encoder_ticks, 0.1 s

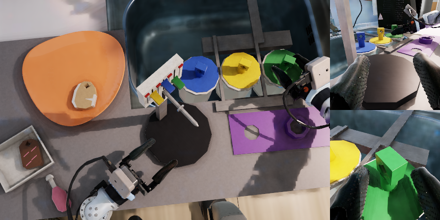R joints -40 -65 65 47 88 -17 30, 384 -315 38, 90 24 -35, 26 -97 -1, 50. L joints -8 32 -22 1 -33 -15 -43, 263 27 78, 43 -90 7, -90 -43 0, 53. Camera 163 45 803, 25 -7 -97, -28 -96 0
1597,1312,2786,2577,3055,1851,2387,50,1961,2411,1800,2058,1669,1881,1553,53

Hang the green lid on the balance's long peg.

1592,1318,2791,2590,3046,1854,2391,9,1961,2411,1800,2058,1669,1881,1553,54
